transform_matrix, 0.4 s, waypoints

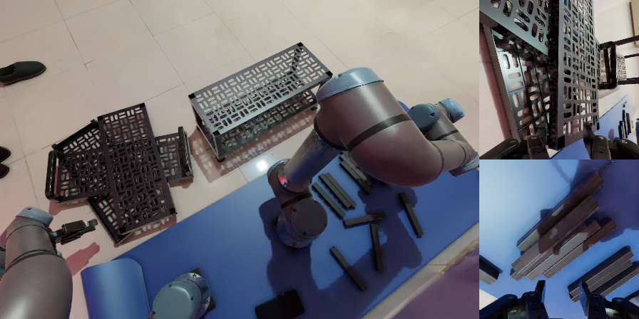R 77 -607 115, 13 48 -87, -79 58 20, 45. L 369 403 123, 3 -81 -59, -9 -59 80, 48. Camera -2 24 1003, 34 -20 -92, -51 -86 0
right matrix: -0.598 -0.791 0.126 0.077 -0.663 0.577 0.477 -0.607 -0.450 0.202 -0.870 0.115; gripper: 0.045
left matrix: 0.995 -0.094 0.033 0.369 -0.029 -0.592 -0.806 0.403 0.095 0.801 -0.592 0.123; gripper: 0.048

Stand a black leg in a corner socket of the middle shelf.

right matrix: -0.938 -0.315 -0.143 -0.020 -0.345 0.877 0.334 -0.654 0.020 0.363 -0.932 0.085
left matrix: 0.995 -0.092 0.032 0.370 -0.029 -0.591 -0.806 0.403 0.093 0.802 -0.590 0.123
